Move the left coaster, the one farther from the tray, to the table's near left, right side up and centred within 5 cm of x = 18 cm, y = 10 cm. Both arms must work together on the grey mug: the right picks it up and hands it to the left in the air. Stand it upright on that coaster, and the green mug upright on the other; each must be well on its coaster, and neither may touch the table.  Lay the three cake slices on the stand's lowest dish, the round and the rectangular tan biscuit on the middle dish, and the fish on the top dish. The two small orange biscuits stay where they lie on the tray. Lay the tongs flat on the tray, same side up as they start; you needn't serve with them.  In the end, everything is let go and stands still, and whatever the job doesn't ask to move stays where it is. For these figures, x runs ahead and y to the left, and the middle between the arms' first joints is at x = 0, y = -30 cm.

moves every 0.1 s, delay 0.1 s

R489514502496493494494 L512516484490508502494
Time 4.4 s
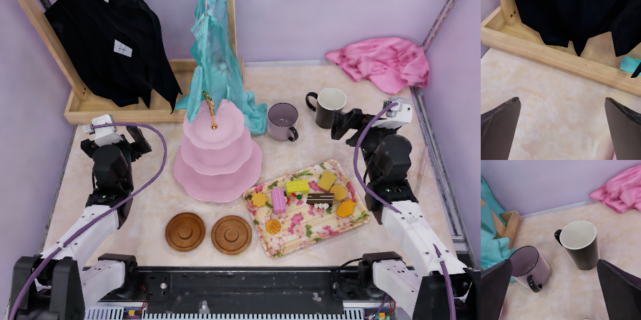C560 R565678386492499600594533508088 L416695386473512596595487528088

R478528504491486488494 L524533468480515505494
R465550506484477480485 L538544444471524508486
R455563507480470474488 L548551428465531510490
R451565508479466472481 L550550421464533512483
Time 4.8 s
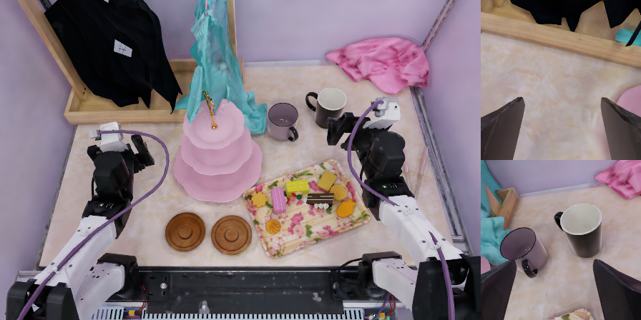C560 R560690387482513598596526514076 L422700377484524596598493518077

R452560510480466472488 L548551418463533513489
R455550511483467474483 L546546421465532513482
R459547510484469475490 L543535425469530513489
R467531513490477482489 L544520431474529510482
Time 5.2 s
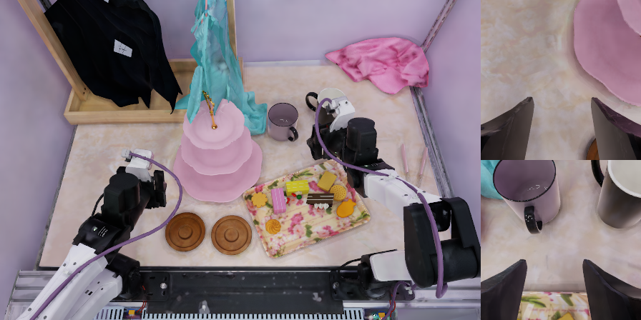C560 R547712390462545581592509539056 L439712355513550585598504482057

R473516515495483488495 L546510437478527507489
R484502512499490494500 L547508442480525504484
R490492510502494498500 L549509446480523503491
R493489507503496499500 L540505459485517502489
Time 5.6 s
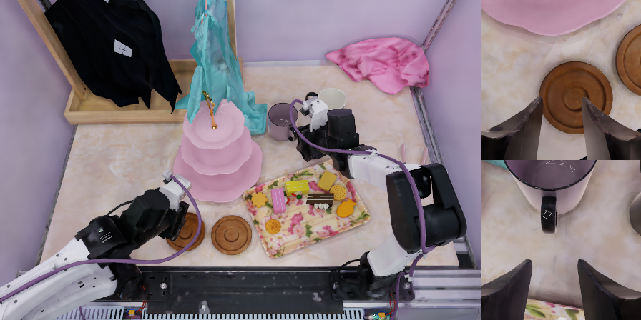C560 R540722393457558569586502552049 L456717334536570562583505445037

R494489506503496500500 L533499472490513500495
R493489506503497501500 L521492487495506497500
R493488507503497501500 L514489496498501496500
R494489507503497501500 L510487500499499495500
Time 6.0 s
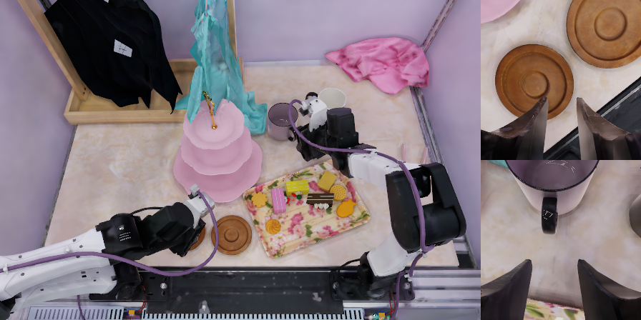C560 R540721393457558569585501553049 L464721324541578547573503432030

R495493504502498501500 L509488501500499495500
R498498501 L508488501500499495500
R499502499 L508488501500499495500
R500502499 L507489501500499496500
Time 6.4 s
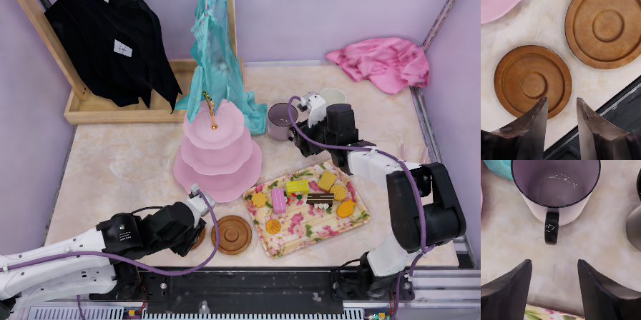C560 R539718395455556570584500554049 L465720324541578547574502432030

R500502499 L505493500
L502498500
hold
hold
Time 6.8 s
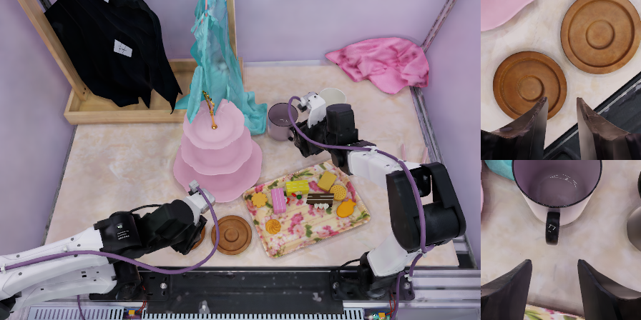C560 R539718394454556569584500555049 L467718325544577547574499433030

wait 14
R497505511502504500500 L504509501501500498500
R492509521504509501500 L509518503502500495500
R488514526504509501494 L508529503502500495494
R486513527504509501494 L505536501501500497494
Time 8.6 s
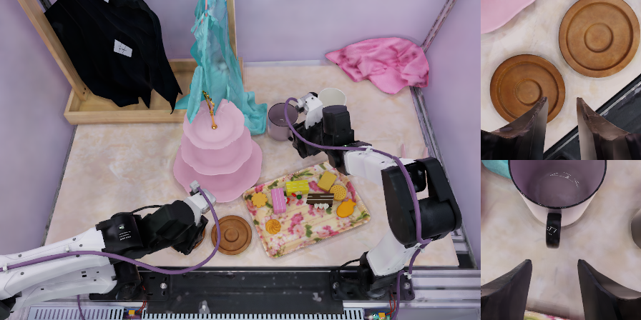C560 R537723396456557569585500553048 L467720325545576548574498433029

R489504526505506502495 L502531500501500498495
R490496526506504503500 L502525500500500499500
R492492525506503503500 L499522499500500500500
R492493522505502502500 L497522498499500501500
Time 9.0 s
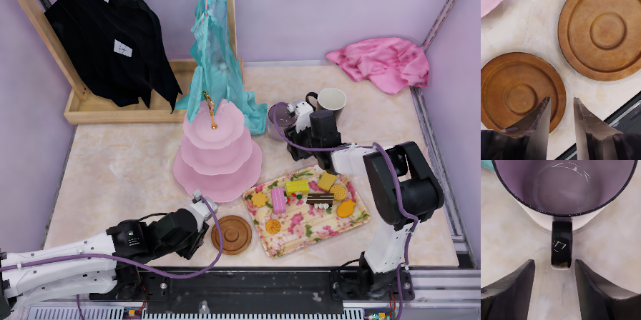C560 R534731398459560569586501551043 L467729325544576547574499433024

R494492518505502502500 L496518497
R495490515505502502500 L497512498
R497486514505502502500 L499506499
R498485513505502503500 L499505499
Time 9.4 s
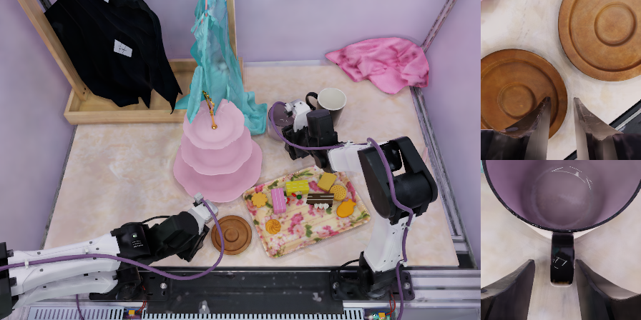C560 R533733400459560569586501550043 L467733325544577547574499433024

R498485513505502502500 L498505499
R498486513505502502500 L497506498
R498487512505502502500 L497505498
R499490509504501502500 L498503499
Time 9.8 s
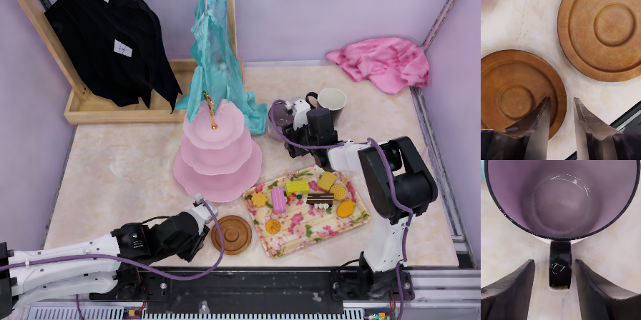C560 R532731402459558570587501550043 L467734324544577547574499433024

R500496504502501501460 L498503499500499501476
R500499501500500500460 L498503499500499502476
R501500500500500500471 L498503498499500501486
R501501499499500500488 L498502499499499501490
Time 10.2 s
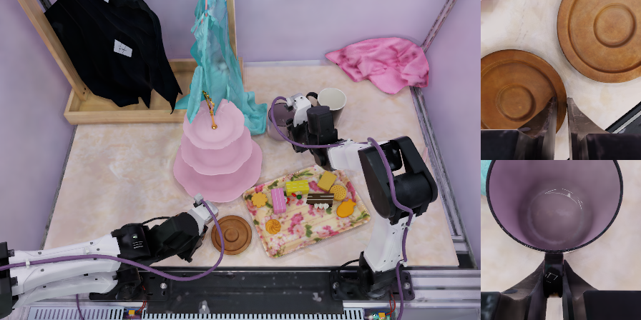C560 R532729404460556573587500549013 L467734325544576547574499432011

R501501499499500500488 L498502499499499501490
R500501499499500500488 L498502499499500501490
L498502499
L498502499
L498502499
L498502499
L498501499
L498501499
L498501499
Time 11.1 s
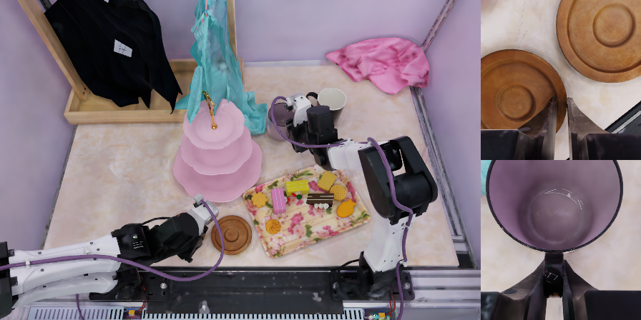C560 R532729404460556573587500549013 L467734324544576547574499432011

L498501499
L498501499
L498501499
L498501499
L498501499
L498501499
L498501499
L498501499
L498501499
L498501499
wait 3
R502492494496499499490 L491492496498500504490
R504483488493499497490 L483483493497501508490
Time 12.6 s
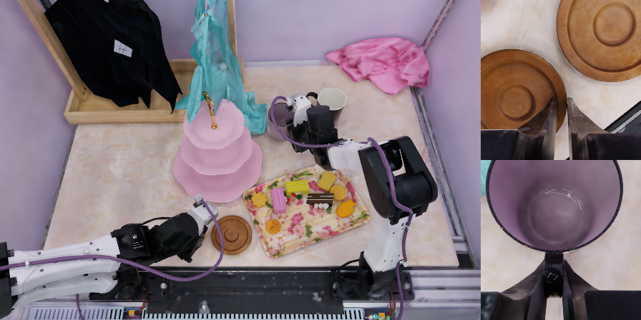C560 R532729404460556572587500548013 L467734324544576547574499432011

R504465480492498497490 L477477493496511506490
R504449472493497498490 L474475496496522501490
R502442456500493500490 L478473508500524494490
R496436447508490504490 L485472516505525490490
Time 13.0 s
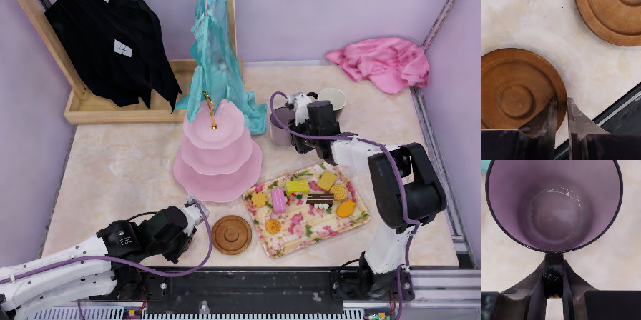C560 R534725396462567564587503549013 L456733322540583538572498430011

R493443433511487505490 L490474520509525489490
R492458420508486504490 L491474524512524490490
R490473417505487501490 L486472529516521490490
R489482419504490499490 L481473532518519493490
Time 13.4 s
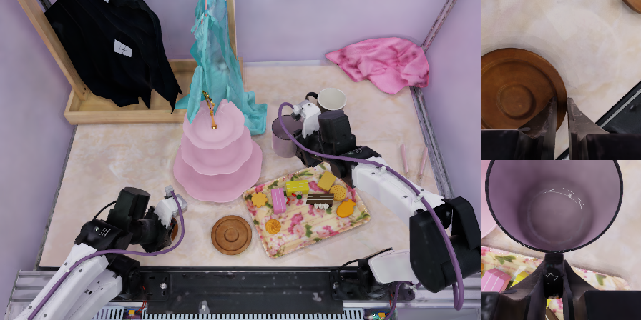C560 R534710375455563563583503556013 L446732325547582532567491426011

R480486429506493500490 L471475531517515496490
R474489438509498502490 L463478529517512498490
R462494450510501505490 L454479525517508501490
R452497457511503509490 L446481522517506503490
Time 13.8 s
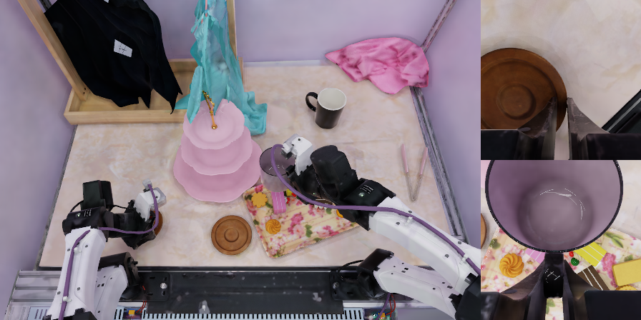C560 R525707348446562556573501569013 L434730329550580534568488428011

R447502465510503511490 L439485520516504506490
R442502471509503514490 L433489520516502508490
R452503479507502511490 L445501523515501509490
R461503483506500509490 L457510525514501511490
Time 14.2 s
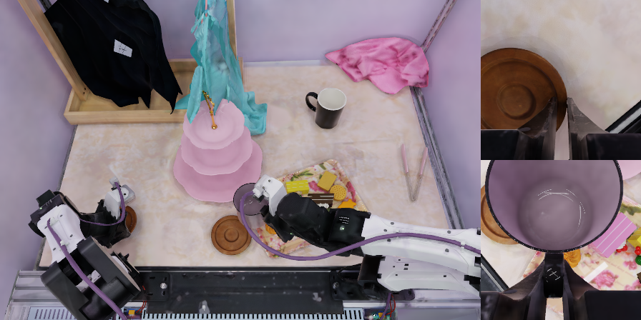C560 R510714329441564550563499577013 L417730330547578540575488435011

R475494497506502510490 L477512522512503509490
R483488506506504511490 L489512516509503506490
R488484512507506511490 L495507511506503503490
R489483512507505511490 L496504509505502502490
